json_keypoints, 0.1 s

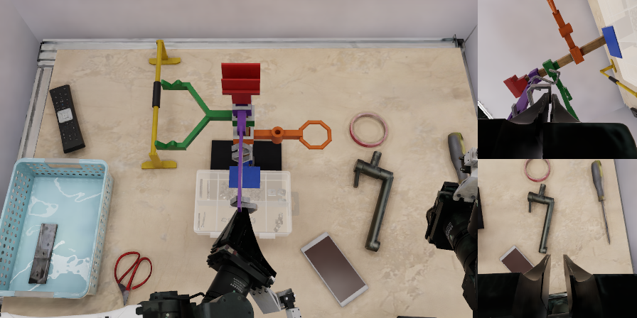R 206 -323 258, 74 -11 -66, -14 -99 0, 17. L 197 4 265, 87 -45 -23, 0 46 -89, 3. Camera -7 1 983, 40 2 -92, 0 -100 -2
{"right": {"points": [117.2, -310.3, 337.9, 208.8, -304.8, 258.3, 203.6, -341.4, 258.4]}, "left": {"points": [92.9, 57.7, 292.0, 196.8, 9.4, 254.5, 196.7, -1.1, 274.7]}}

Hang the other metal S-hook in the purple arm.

{"right": {"points": [117.3, -310.3, 337.9, 208.8, -304.7, 258.3, 203.6, -341.5, 258.4]}, "left": {"points": [92.7, 58.5, 289.8, 196.6, 9.9, 253.2, 196.4, 0.4, 270.8]}}
